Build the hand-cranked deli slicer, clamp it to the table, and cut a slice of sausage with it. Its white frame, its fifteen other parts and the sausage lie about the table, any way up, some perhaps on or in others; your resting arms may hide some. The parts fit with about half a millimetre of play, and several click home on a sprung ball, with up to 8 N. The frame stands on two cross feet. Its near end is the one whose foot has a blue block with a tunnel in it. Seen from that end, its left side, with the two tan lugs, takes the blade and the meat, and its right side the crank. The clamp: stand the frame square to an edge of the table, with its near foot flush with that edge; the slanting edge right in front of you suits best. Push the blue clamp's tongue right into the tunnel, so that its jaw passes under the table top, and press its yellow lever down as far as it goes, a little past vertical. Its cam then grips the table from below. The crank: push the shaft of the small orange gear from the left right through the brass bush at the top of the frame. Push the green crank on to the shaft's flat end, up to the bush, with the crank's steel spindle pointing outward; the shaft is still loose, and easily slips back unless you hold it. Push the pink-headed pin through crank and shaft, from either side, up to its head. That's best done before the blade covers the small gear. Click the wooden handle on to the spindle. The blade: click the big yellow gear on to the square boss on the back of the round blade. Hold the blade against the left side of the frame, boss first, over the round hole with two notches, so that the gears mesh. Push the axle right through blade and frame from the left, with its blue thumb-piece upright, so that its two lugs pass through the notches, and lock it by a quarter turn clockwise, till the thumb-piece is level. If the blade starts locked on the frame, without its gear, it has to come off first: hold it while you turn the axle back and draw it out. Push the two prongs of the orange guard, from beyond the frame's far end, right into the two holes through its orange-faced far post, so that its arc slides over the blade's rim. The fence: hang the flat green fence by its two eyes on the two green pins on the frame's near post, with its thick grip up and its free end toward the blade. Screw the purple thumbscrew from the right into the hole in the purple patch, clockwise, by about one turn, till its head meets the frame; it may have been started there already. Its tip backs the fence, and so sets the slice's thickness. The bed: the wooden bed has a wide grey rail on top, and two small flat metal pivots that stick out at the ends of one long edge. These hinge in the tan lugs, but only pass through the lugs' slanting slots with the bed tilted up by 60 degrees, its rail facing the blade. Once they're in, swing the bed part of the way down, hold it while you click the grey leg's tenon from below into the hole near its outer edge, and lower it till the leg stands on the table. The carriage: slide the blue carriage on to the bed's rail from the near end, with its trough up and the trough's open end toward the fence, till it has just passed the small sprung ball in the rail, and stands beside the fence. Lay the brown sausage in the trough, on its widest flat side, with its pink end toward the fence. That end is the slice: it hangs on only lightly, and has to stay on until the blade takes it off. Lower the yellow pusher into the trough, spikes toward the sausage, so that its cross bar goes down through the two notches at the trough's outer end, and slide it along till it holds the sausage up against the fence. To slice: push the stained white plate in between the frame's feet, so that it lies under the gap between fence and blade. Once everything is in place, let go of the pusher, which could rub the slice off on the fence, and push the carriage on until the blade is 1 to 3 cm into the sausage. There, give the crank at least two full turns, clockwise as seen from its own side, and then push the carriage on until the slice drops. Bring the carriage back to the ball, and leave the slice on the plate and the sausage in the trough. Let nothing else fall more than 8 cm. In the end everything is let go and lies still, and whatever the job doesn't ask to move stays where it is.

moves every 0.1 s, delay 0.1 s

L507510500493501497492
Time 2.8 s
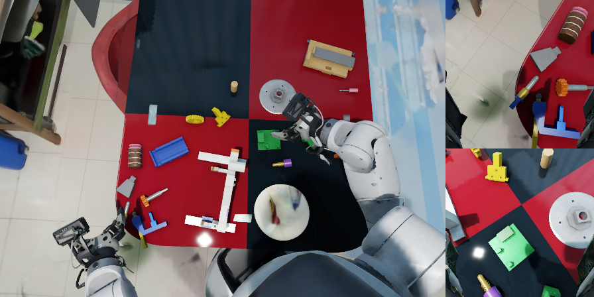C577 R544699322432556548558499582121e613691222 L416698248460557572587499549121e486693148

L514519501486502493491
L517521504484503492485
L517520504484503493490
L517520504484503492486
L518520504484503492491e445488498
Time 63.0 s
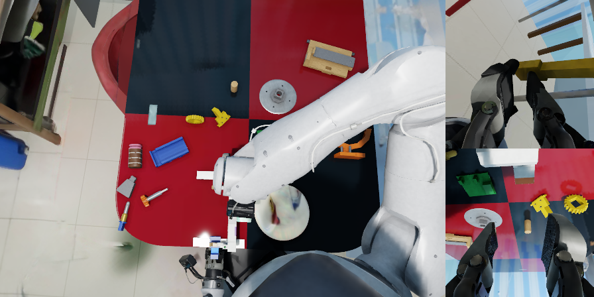C577 R512695284503597525401499513046e572593297 L492774230503525597551416519007e469688138

R505504506501511501500 L482495481
R506505506501515502500 L477489482
R506504505500511501500 L477492484
R506504506500511501500 L479491485
R506505507500515502500 L477489483
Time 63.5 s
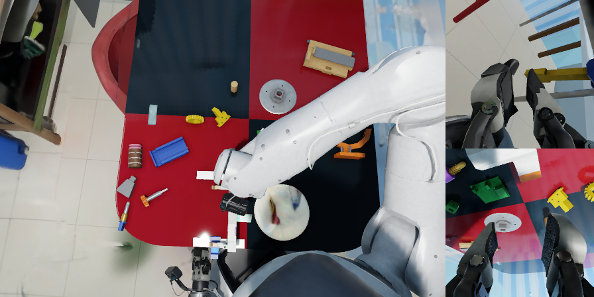C577 R514697286505597525406497533046e572593297 L482770222503524597551416519007e462683131

R506504506500512501500 L478492484e491488485
R507505506500513501500 L491497492e499495491
R508507506500517502500 L500499497
R509508507499519502505e508510506 L502500499
R509508508499519502505e509510506
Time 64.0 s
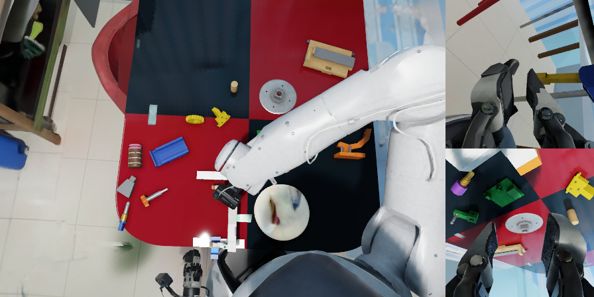C577 R518699290509597523419493558047e574594298 L476768218503525597552417520007e459680127

R508508507499519503505
R509507507500519503500
R510508507500519502500
R510508507499519502500
R510508507499519502500
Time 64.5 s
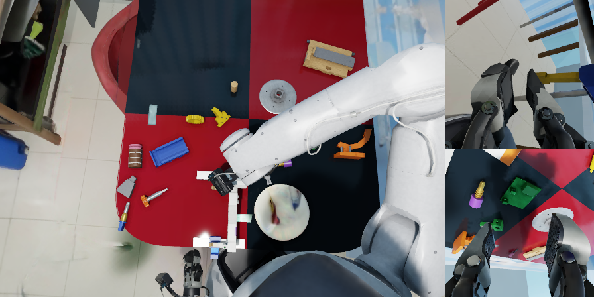C577 R521703293511597520444490582052e578598300 L476768218503525597552417520007e459680127

R509508508500519502500
R509508507500519502500
R510508507499519502500
R510508507499519502500
R509508507499519502500
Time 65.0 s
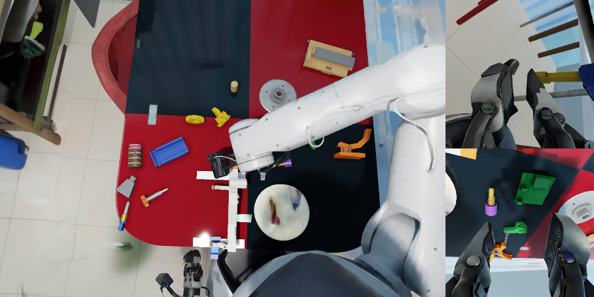C577 R525706297512598516476488596052e582601301 L476768218503525597552417520007e459680127

R509508507499519502505
R509508507500519503505
R509508507500519503500
R510508506499519502500
R509508507499519502500
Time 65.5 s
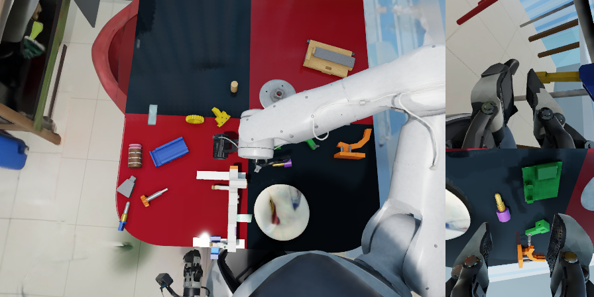C577 R529709301512599511510488599056e588605303 L476768218503525597552417520007e459680127

R509508507499519502500
R509508507499519502500
R509508507500519503500
R509508506500519503505
R509508506499519503505
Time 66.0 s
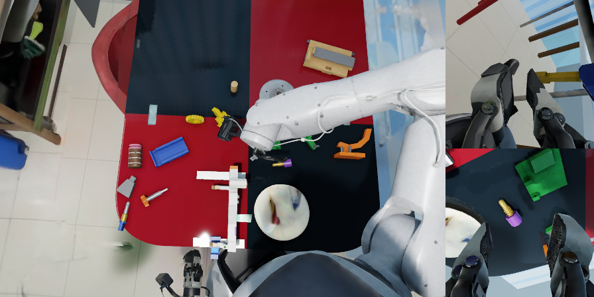C577 R534713305511599507543489589058e594610303 L476768218503525597552417520007e459680127

R508507507499519503500e517517500
R508507507499519502500e517518500
R508508506499519503500
R508508506500520503500
R508508506500520503500
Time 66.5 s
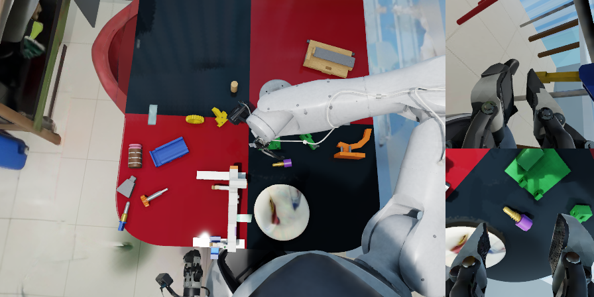C577 R538716308508600504572492569061e602617303 L476768218503525597552417520007e459680127

R508508506499519503500
R509508506499519502500
R509507507499519502500
R508507507499519503505
R509508507500519503505
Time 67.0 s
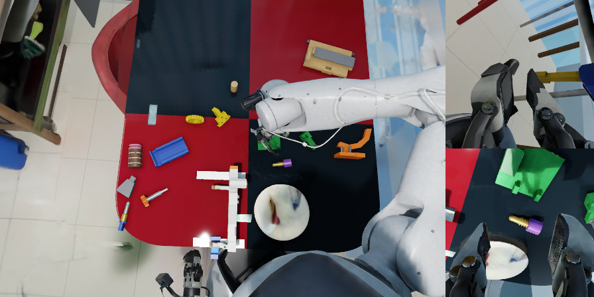C577 R541720312504600502591496541063e608621301 L476768218503525597552417520007e459680127

R509508506500517502505
R509504508501514501500
R505502507501511501500
R503501504500506500500
R503502504500506500500
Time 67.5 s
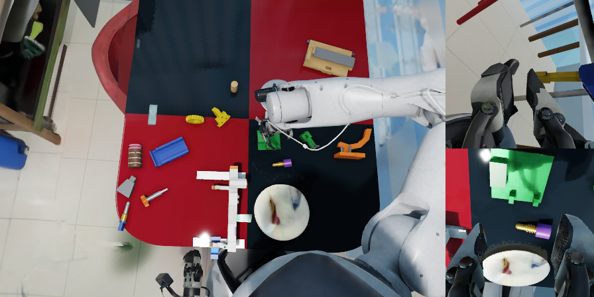C577 R544722314501600501598499519067e610619300 L476768218503525597552417520007e459680127

R503502504500508501500
R505503504500509501500
R505503504500509501500
R504502503500506501500
R503501502
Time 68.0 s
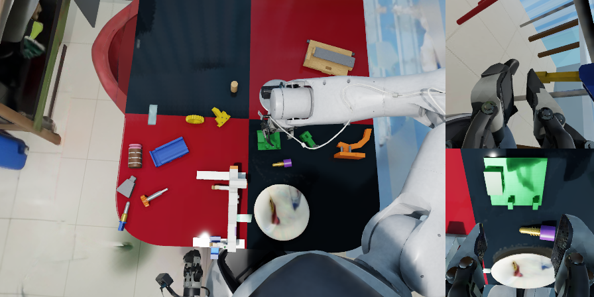C577 R545724315499600501600501506067e610619300 L476768218503525597552417520007e459680127

Re498495500
Re497494501
hold
hold
L499501497
